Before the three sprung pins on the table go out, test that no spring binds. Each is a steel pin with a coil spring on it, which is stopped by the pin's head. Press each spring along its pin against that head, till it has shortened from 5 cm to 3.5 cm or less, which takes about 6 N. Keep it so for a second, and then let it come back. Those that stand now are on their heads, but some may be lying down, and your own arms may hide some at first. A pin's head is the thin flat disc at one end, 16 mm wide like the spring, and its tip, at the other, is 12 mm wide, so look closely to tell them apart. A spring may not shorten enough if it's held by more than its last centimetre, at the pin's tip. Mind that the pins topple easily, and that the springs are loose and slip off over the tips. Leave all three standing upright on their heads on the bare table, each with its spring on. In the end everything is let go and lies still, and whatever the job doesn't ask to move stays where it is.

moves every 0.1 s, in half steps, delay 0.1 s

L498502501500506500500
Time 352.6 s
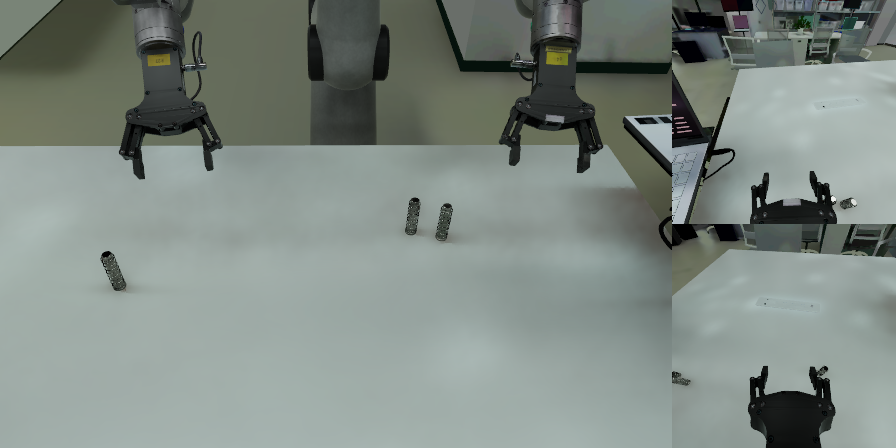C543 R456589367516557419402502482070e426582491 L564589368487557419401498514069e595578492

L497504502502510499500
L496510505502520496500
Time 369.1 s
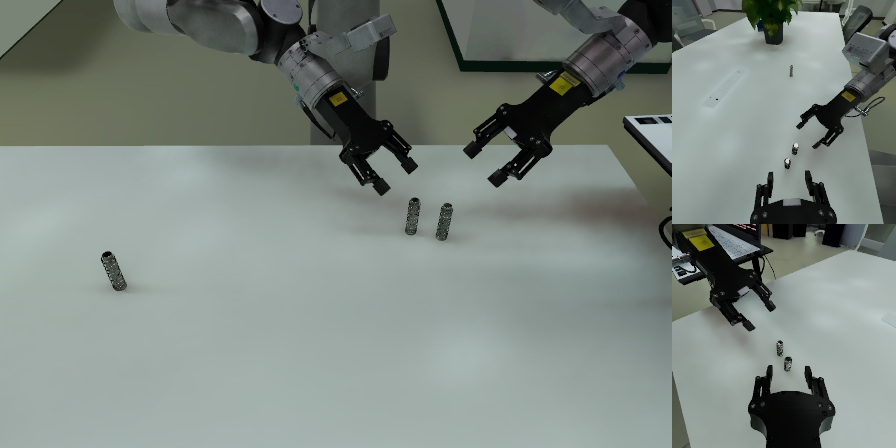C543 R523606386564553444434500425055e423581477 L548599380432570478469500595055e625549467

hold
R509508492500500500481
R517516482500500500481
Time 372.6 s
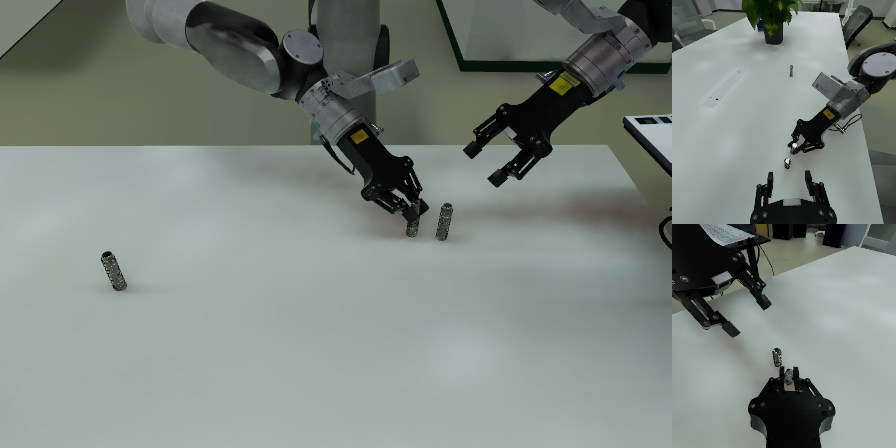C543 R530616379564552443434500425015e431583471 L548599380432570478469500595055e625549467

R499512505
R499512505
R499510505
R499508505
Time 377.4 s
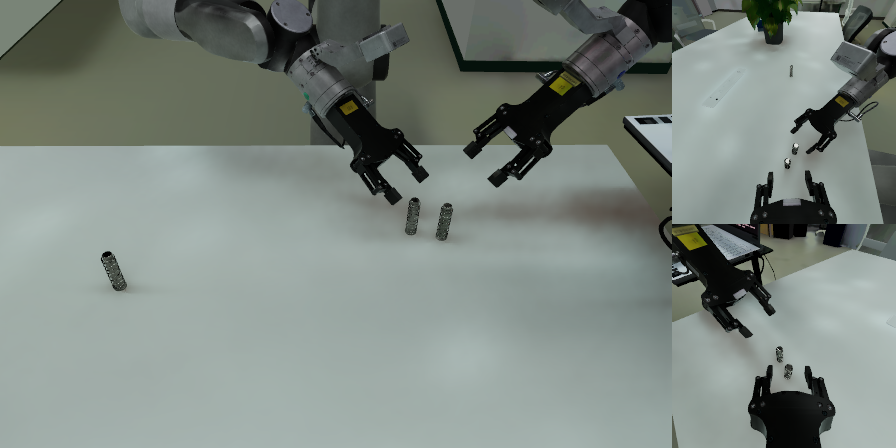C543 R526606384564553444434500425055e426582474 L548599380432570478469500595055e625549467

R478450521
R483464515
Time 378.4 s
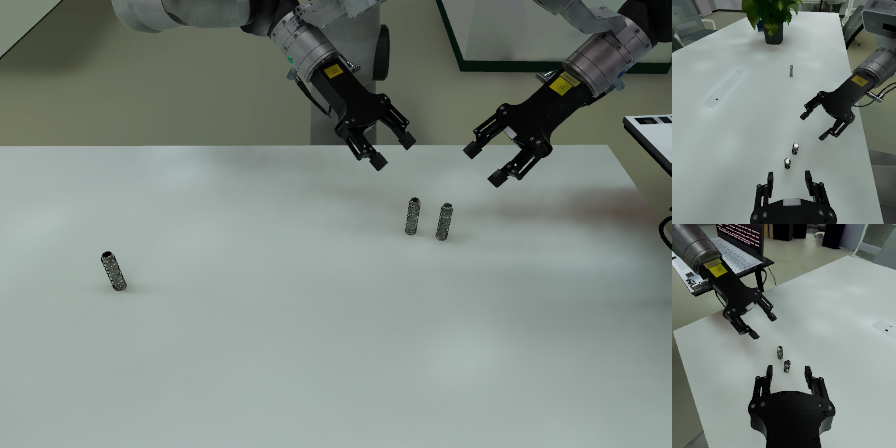C543 R522597387564552444434500425055e422580477 L548599380432570478469500595055e625549467

hold
hold
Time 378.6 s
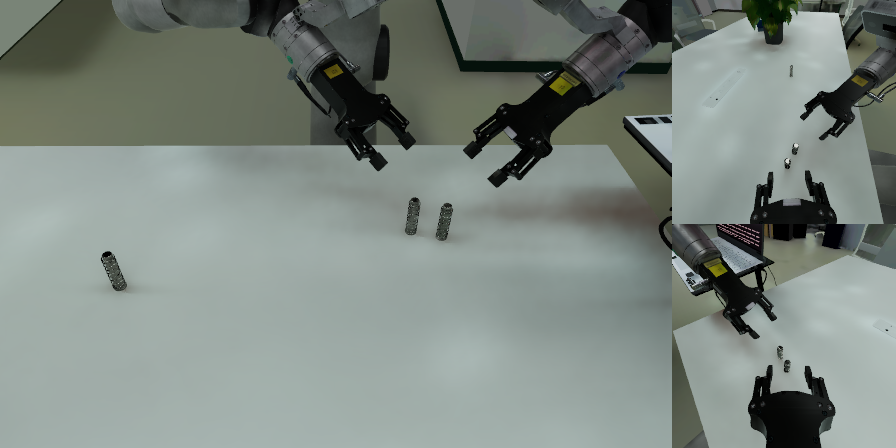C543 R522597387564553444434500425055e422580477 L548599380432570478469500595055e625549467

hold
hold
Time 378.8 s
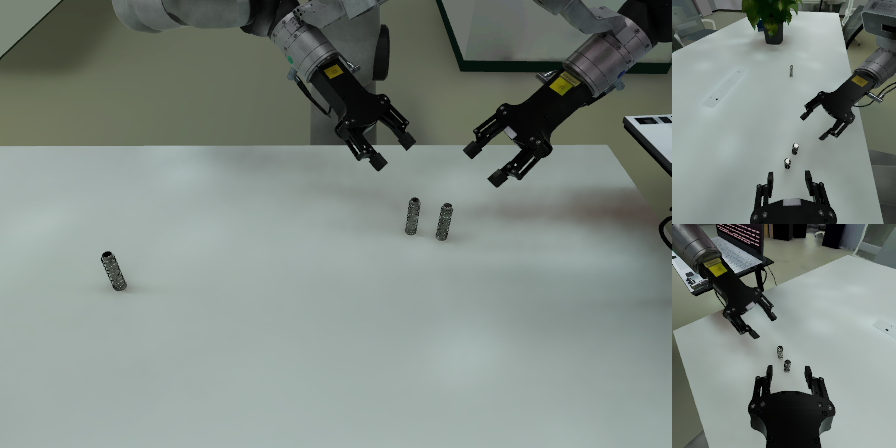C543 R522597387564553444434500425055e422580477 L548599380432570478469500595055e625549467

hold
hold
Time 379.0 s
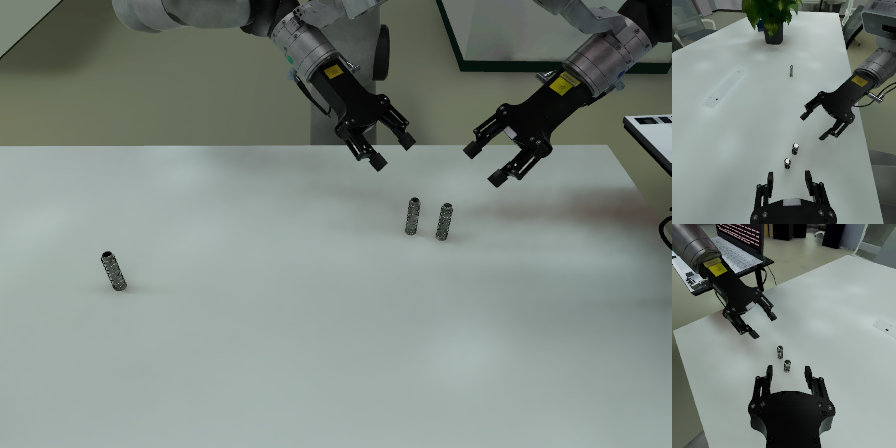C543 R522597387564553444434500425055e422580477 L548599380432570478469500595055e625549467

hold
hold
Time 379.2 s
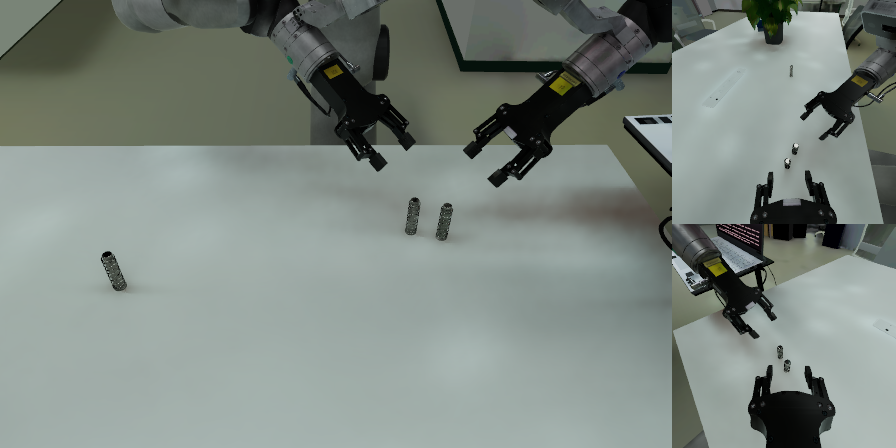C543 R522597387564553444434500425055e422580477 L548599380432570478469500595055e625549467

done
